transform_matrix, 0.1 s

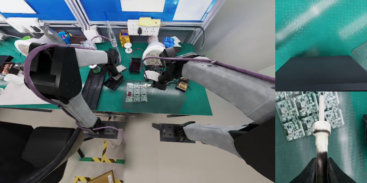R 270 -88 109, 7 32 -95, 98 -21 0, 14. L 359 184 16, 4 -2 -100, -58 -82 0, 18. Camera 52 0 563, 35 3 -94, 4 -100 -2
right matrix: 0.202 0.977 0.065 0.270 0.924 -0.212 0.318 -0.088 0.325 -0.004 -0.946 0.109; gripper: 0.014
left matrix: 0.814 -0.579 0.036 0.359 -0.579 -0.815 -0.023 0.184 0.043 -0.002 -0.999 0.016; gripper: 0.018

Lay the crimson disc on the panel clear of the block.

right matrix: 0.202 0.977 0.065 0.270 0.924 -0.212 0.318 -0.088 0.325 -0.004 -0.946 0.110; gripper: 0.000
left matrix: 0.815 -0.579 0.028 0.357 -0.579 -0.815 -0.025 0.184 0.038 0.004 -0.999 0.020; gripper: 0.000
